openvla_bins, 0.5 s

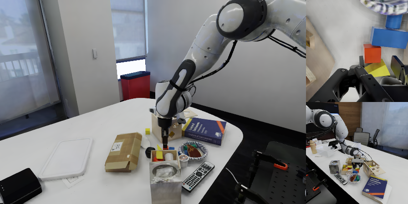R 65 222 954, 4 93 36, -6 36 -93, 48. Camera 616, -3 -93 -37

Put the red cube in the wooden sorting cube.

129 142 135 128 128 128 141
